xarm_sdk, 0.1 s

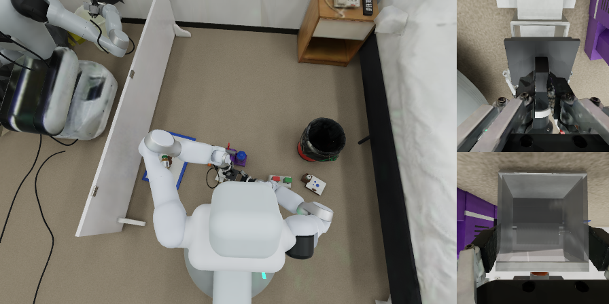R 343 14 47, 31 82 -47, -94 35 0, 76. L 343 15 146, -10 -28 -96, 94 -35 1, 14. Camera 29 30 1491, 32 1 -95, 5 -100 0
right.set_servo_cartesian([342.9, 14.3, 47.4, -179.7, 61.8, -110.3])
right.set_gripper_position(639)
left.set_servo_cartesian([342.8, 14.7, 146.4, 179.5, 17.2, 69.5])
left.set_gripper_position(118)

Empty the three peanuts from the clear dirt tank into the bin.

right.set_servo_cartesian([340.7, 11.8, 43.3, -180.0, 60.8, -110.6])
right.set_gripper_position(299)
left.set_servo_cartesian([343.6, 14.9, 132.5, 179.5, 17.0, 69.6])
left.set_gripper_position(0)
